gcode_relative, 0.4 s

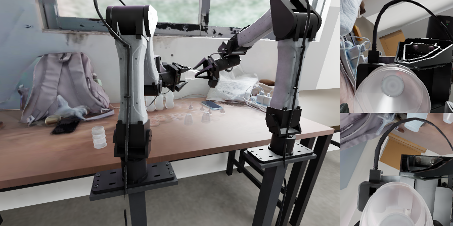R 360 -77 233, 19 93 -32, -90 3 -43, 42. L 355 -28 226, 35 -93 8, -34 -4 94, 61. Camera -369 230 324, 91 -23 -34, -24 -97 0

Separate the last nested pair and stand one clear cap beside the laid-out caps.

T1 G91 G1 X0.0 Y0.0 Z0.0 A0.0 B-0.2 C0.0 S31.9
T2 G91 G1 X0.5 Y-1.1 Z-0.1 A0.0 B0.0 C0.0 S61.9
